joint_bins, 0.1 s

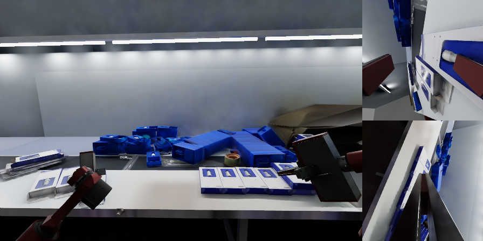R joints 165 -77 -73 -105 46 130 -100, 558 -314 176, 71 50 -50, 41 29 87, 0. L joints -136 -88 130 -100 25 97 42, 759 376 83, 85 33 -41, -38 -15 -91, 91. Torso joints 234. Base. Camera 70 0 432, 98 -1 -18, -1 -100 -1

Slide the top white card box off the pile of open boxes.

128 128 128 128 128 128 128 0 128 128 128 127 128 129 128 255 128 128 128 128
